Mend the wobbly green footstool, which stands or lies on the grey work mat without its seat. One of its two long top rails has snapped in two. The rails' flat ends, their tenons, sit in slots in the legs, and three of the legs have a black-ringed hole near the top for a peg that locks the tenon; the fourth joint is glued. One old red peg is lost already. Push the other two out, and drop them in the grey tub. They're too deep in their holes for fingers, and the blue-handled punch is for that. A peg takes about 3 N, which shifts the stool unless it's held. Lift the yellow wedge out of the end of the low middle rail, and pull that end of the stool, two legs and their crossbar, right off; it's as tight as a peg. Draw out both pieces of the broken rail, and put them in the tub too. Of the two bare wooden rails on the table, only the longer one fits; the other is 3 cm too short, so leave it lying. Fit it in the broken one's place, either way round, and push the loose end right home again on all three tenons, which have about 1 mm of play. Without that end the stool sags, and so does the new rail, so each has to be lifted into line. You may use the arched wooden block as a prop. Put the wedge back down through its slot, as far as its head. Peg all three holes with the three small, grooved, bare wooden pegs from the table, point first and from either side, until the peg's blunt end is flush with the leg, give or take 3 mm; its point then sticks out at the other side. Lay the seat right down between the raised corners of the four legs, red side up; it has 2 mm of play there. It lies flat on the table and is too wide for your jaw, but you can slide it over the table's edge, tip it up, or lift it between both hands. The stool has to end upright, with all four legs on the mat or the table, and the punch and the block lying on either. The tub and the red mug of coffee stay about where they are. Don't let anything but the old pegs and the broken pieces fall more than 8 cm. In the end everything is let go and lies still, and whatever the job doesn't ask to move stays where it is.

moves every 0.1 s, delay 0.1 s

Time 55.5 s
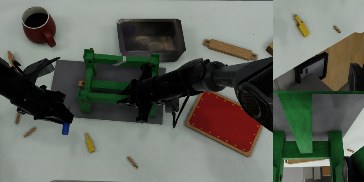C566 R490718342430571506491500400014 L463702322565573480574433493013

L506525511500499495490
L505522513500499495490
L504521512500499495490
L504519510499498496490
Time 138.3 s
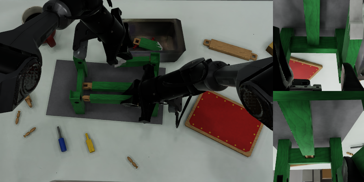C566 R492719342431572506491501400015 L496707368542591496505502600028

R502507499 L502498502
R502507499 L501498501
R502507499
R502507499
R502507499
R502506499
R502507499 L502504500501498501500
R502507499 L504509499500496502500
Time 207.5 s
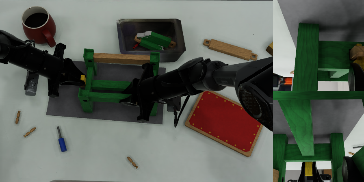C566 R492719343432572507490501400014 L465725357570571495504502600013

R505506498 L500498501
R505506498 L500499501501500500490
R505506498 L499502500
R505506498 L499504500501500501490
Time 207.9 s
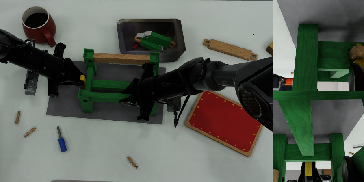C566 R492719343432572507490501400014 L465725357570571495505502600013

R505506498 L498505500
R505506498 L497507500501499502490
R505506498 L496509500
R505506498 L496511500
R505506498 L495512499500498503490
R505506498 L495511500500498503490
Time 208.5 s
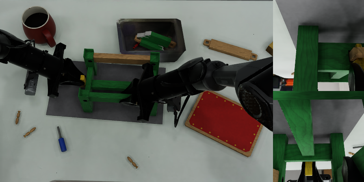C566 R492719343432572507490501400014 L465726357570571495506501600013

R505506498 L495510500500498502504
R505506498 L496507500500498501490
R505506498 L497505501500498501495
R505506498 L498503501500498500495
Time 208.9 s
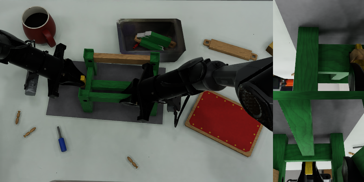C566 R492719343432572507490501400014 L465726357570572495506501600013

R505506498 L499501501500499499495
R505506498
R505506498 L499501501
R505506498 L499501501
R505506498 L499501501
R505506498 L499502501
R505506498 L499502501
R505506498 L499501501
R505506498
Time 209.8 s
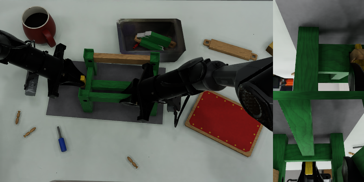C566 R492719343432572507490501400014 L465726357570571495505501600013

R505506498
R505506498
R505506498
R505506498
R505506498
R505506498 L499501501500499500515
R505506498 L499501501500499500515
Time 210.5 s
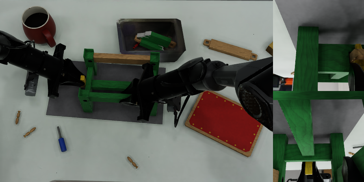C566 R492719343432572507490501400014 L465726357571571496505501600015

R505506498 L500501500500500500510
R505506498
R505506498
R505506498
R505506498 L493491500
R505506498 L485483501
R505506498 L478479500502503501500
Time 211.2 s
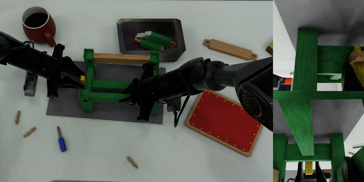C566 R492719343432572507490501400014 L464726357571571496504501600027

R505506498 L474478498503504502500
R505506498 L477486494506509507500
R505506498 L482493490508514511500
R505506498 L484499486510518513500
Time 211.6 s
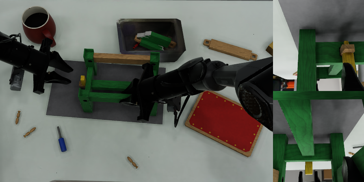C566 R492719343432572507490501400014 L456721358568574496509497600027

R505506498 L483503487511519514500
R505506498 L483505487511519514500
R505506498 L483505488511520514500
R505506498 L482504488511520514500
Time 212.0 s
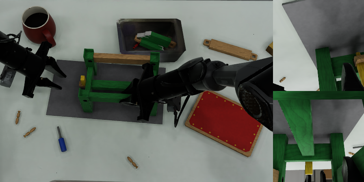C566 R492719343432572507490501400014 L451722354556583493529488595027

R505506498 L482504489511521513500
R505506498 L482504489511521513500
R505506498 L482504490510521512500
R505506498 L482504490510522512500
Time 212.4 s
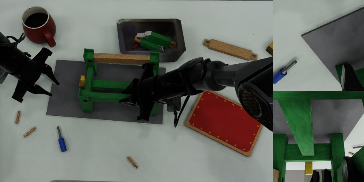C566 R492719343432572507490501400014 L445725350543590492550483585027

R505506498 L482504490509522512500
R505506498 L482504490509523512500
R505506498 L482503490508523511500
R505506498 L481503491508523511500
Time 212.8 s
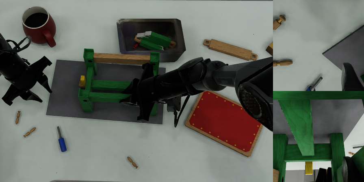C566 R492719343432572507490501400014 L440727347530595492570483569027

R505506498 L481503491508523511500
R505506498 L481504491508524510500
R505506498 L481504491507525510500
R505506498 L480503491506525509500
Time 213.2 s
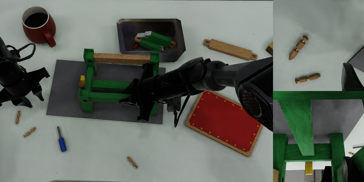C566 R492719343432572507490501400014 L434729343519598493586487549027

R505506498 L479503491506524509500
R505506498 L480503492506524508500
R505506498 L479503492506524508500
R505506498 L480503492505523507500
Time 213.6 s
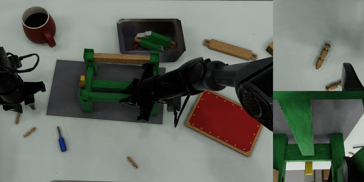C566 R492719343432572507490501400014 L428731340509599494597492524027

R505506498 L482502493504520506500
R505506498 L484502495504517504500
R505506498 L489500497503512503500
R505506498 L492501499503508502500
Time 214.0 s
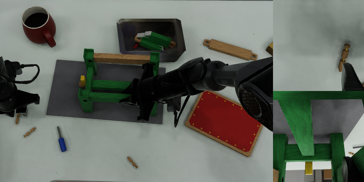C566 R492719343432572507490501400014 L423733337504600496600497503027

R505506498 L494503500502506502500
R505506498 L494505500502506502500
R505506498 L494507498501506502500
R505506498 L495508496501505501500
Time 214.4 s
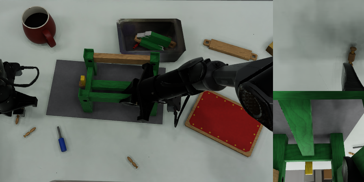C566 R492719343432572507490501400014 L421733338502600498600498496027

R505506498 L497506496500504501500
R505506498 L498504496
R505506498 L498502497
R505506498 L499501497
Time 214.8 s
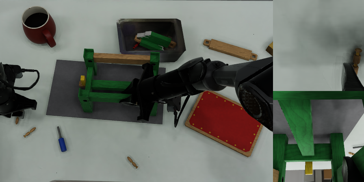C566 R492719343432572507490501400014 L421735337501600499600499493027

R505506498 L499501497
R505506498 L499501497
R505506498 L499501498
R505506498
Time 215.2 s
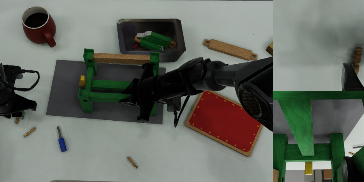C566 R492719343432572507490501400014 L420735337501600499600499492027

R505506498
R505506498
R505506498
R505506498
R505506498
R505506498 L500503500
R505506498 L501506501
R505506498 L501505502
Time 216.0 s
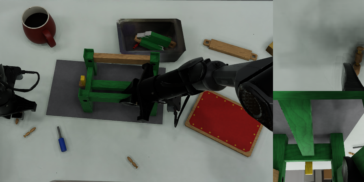C566 R492719343432572507490501400014 L420736336501600498600499491027

R505506498 L500506503
R505506498 L500506504
R505506498 L500506505
R505506498 L499503506
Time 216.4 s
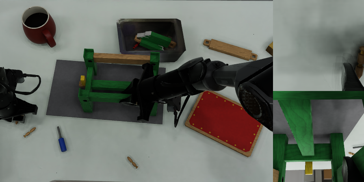C566 R492719343432572507490501400014 L421738335501600497600499491027

R505506498 L499500507
R505506498 L499500507
R505506498 L499501507
R505506498 L499502506
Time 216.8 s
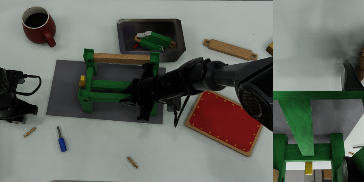C566 R492719343432572507490501400014 L421739335501600497600499491027

R505506498 L500503505
R505506498 L500502504501499500473
R505506498 L500501504501499500473
R505506498 L500501503501499500486
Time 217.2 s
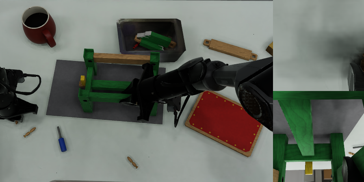C566 R492719343432572507490501400014 L420739336501600498600499492010

R505506498 L500502502501499500495
R505506498 L500502502501499500495
R505506498 L500501502501500500495
R505506498 L500501502
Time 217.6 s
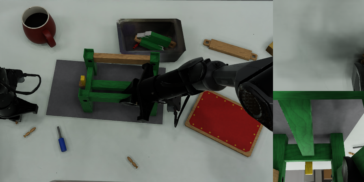C566 R492719343432572507490501400014 L420739336501600498600499492006

R505506498 L500501502
R505506498 L500501502
R505506498
R505506498
R505506498
R505506498
R505506498
R505506498
R505506498
R505506498
R505506498
R505506498
R505506498 L501493502500503500495
R505506498 L502485503500506500495
R505506498 L503481505500513500495
R505506498 L504478507500519500495
R505506498 L506478509500523500495
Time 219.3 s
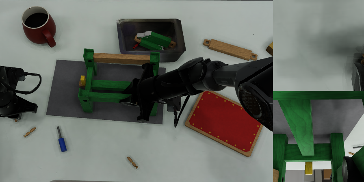C566 R492719343432572507490501400014 L420738338501600500599499484006

R505506498 L507479509499524500495
R505506498 L508480510499524500495
R505506498 L508481510499525501495
R505506498 L508482511499525501495
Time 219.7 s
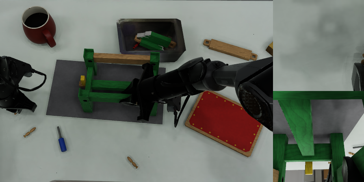C566 R492719343432572507490501400014 L422734341500600500591500459006

R505506498 L508483512499525500495
R505506498 L508485512499525500495
R505506498 L508486512499525501495
R505506498 L509487512498525501495
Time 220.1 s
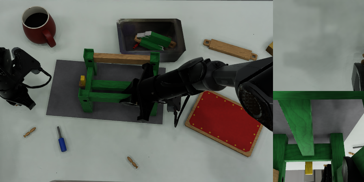C566 R492719343431572507490501400014 L424731346500600501577500436006

R505506498 L510488512498525500495
R505506498 L509491511498525500495
R505506498 L509494509497525500495
R505506498 L510495509497525501495
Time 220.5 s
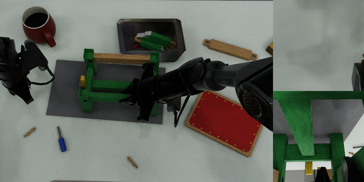C566 R492719343431572507490501400014 L426729352500600502557502418006

R505506498 L510496509497525501495
R505506498 L510496509497525500495
R505506498 L509497509497525500495
R505506498 L509498509497525500495
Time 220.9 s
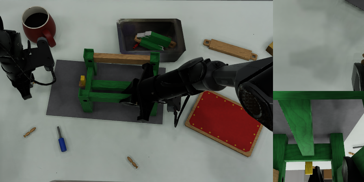C566 R492719343431572507490501400014 L428730357500600502533502406006

R505506498 L510499508497525500495
R505506498 L510501508497525500495
R505506498 L510502507497525501495
R505506498 L509505506497525501495
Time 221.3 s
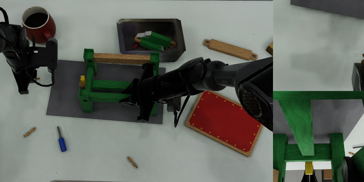C566 R492719343431572507490501400014 L430731362500600502506502400006

R505506498 L508506504497525500495
R505506498 L506508501497518500495
R505506498 L504508498498510500495
R505506498 L504506497498504500495
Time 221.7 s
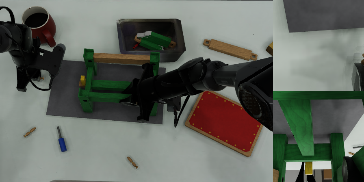C566 R492719343431572507490501400014 L432735364499600501482501402006

R505506498 L504505498
R505506498 L504503500
R505506498 L503502500
R505506498 L503502500
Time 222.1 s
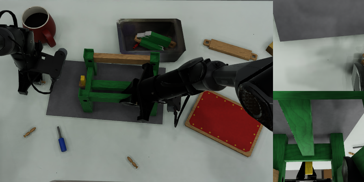C566 R492719343431572507490501400014 L432739363499600500481500402006

R505506498 L503500499
R505506498 L502499499
R505506498 L502499498
R505506498 L502499498
R505506498 L502499498499501500517
R505506498 L502499498499501500517
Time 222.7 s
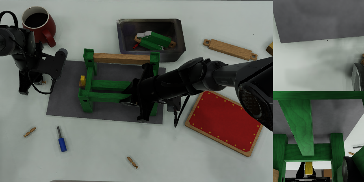C566 R492719343431572507490501400014 L432740364499600500481500402007

R505506498 L502499498499501500512
R505506498 L502499496
R505506498 L502499496
R505506498 L501500496
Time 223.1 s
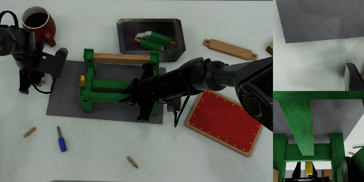C566 R492719343431572507490501400014 L432740365500600502480502402021

R505506498 L501499497
R505506498 L500499497
R505506498 L500499498
R505506498
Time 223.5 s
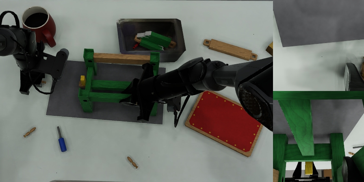C566 R492719343431572507490501400014 L433740364499600500480500402021

R505506498
R505506498
R505506498
R505506498
R505506498
R505506498
R505506498
R505506498
R505506498
R505506498 L499488500
R505506498 L499477499
R505506498 L499471494500495501500
R505506498 L499469491501490501500
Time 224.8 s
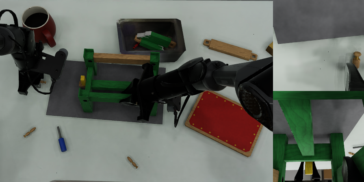C566 R492719343431572507490501400014 L432736362499600499480499402021

R505506498 L498476482500483502500
R505506498 L497482475500479503500
R505506498 L496488471500477503500
R505506498 L496491471501477503500
